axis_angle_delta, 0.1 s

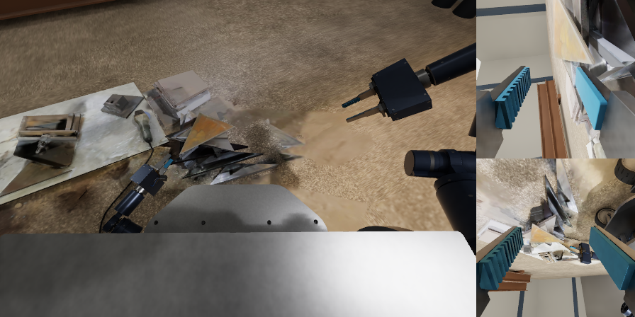R 521 -381 493, 5 64 -77, -100 9 0, 58. L 455 304 260, 88 -45 -11, -6 14 -99, 39. Base. Camera 153 -2 890, 44 -1 -90, -1 -100 1

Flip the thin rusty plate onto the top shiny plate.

right position: 0.0 0.0 0.0; gripper: 5.7
left position: -0.2 0.1 1.2; gripper: 3.8
base: 0.0 0.0 0.0
